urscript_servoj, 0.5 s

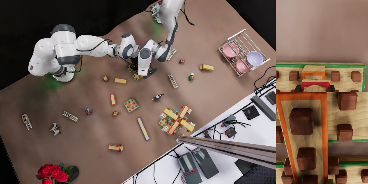R joints 42 38 25 -111 -73 137 -62, 317 37 46, 49 3 -87, -7 100 0, 32. L joints -30 29 -25 -114 16 139 -69, 358 35 90, -2 -2 -100, 7 -100 2, 31. Camera 724 -233 1329, -19 12 -97, 53 85 0
servoj([0.7381, 0.6639, 0.4450, -1.9417, -1.2711, 2.3929, -1.0838]) # right
rq_move(162) # right
servoj([-0.5278, 0.5036, -0.4391, -1.9868, 0.2865, 2.4338, -1.1996]) # left
rq_move(166) # left

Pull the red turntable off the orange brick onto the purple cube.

rq_move(255) # right
servoj([-0.4230, 0.3228, -0.4789, -2.1353, 0.2180, 2.4264, -1.0462]) # left
rq_move(255) # left
